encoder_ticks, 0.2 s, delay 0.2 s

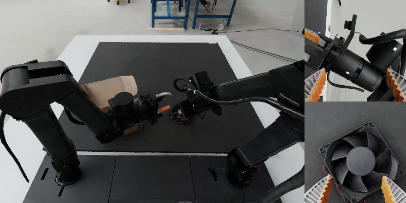R joints 27 81 33 -11 -2 -2, 286 -146 68, 47 25 -85, 45 -89 -2, 55. L joints -58 93 19 73 -1 -90, 219 -54 188, 54 -84 -3, 2 -2 100, 61. Camera -214 -10 626, 70 2 -71, 2 -100 -1
2350,2967,2428,1920,2021,2028,55,1389,3107,2259,2883,2041,1028,61

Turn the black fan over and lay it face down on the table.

2360,2964,2411,1958,2051,2048,55,1389,3107,2259,2883,2041,1028,60
